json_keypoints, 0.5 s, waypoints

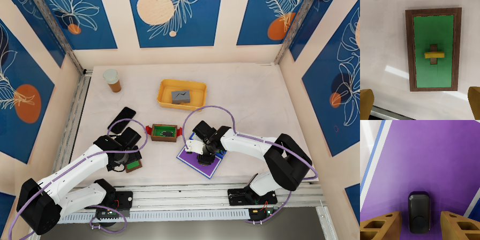R 175 -108 32, 6 22 -97, 98 -22 1, 36. L 151 236 81, 22 10 -97, 37 -93 -1, 91. Camera -172 -12 961, 51 0 -86, -2 -100 -2
{"right": {"points": [168.3, -134.2, 149.3, 147.8, -101.6, 32.2, 202.9, -114.0, 32.8]}, "left": {"points": [124.3, 223.5, 197.6, 172.0, 184.3, 80.7, 130.5, 287.4, 82.0]}}

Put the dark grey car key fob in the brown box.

{"right": {"points": [171.2, -130.3, 145.1, 149.8, -101.1, 27.8, 200.5, -111.7, 27.3]}, "left": {"points": [124.3, 223.7, 197.6, 171.9, 184.3, 80.6, 130.5, 287.6, 81.9]}}
